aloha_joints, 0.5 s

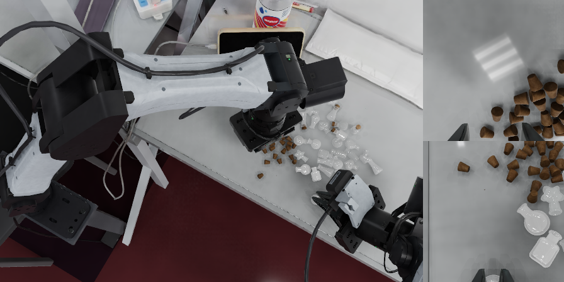R joints 10 90 30 -8 -48 -60, 240 -140 33, 12 78 -62, 99 -16 -1, 9. L joints -45 125 100 -65 5 -105, 285 2 46, -6 -6 -100, 86 -50 -2, 30. Camera 58 -22 795, 23 13 -96, 49 -87 0
[-0.792, 2.183, 1.741, -1.126, 0.082, -1.837, 0.30, 0.176, 1.563, 0.528, -0.143, -0.835, -1.047, 0.09]

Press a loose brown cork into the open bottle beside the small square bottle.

[-0.797, 2.179, 1.724, -1.109, 0.077, -1.850, 0.14, 0.175, 1.569, 0.525, -0.146, -0.835, -1.047, 0.34]
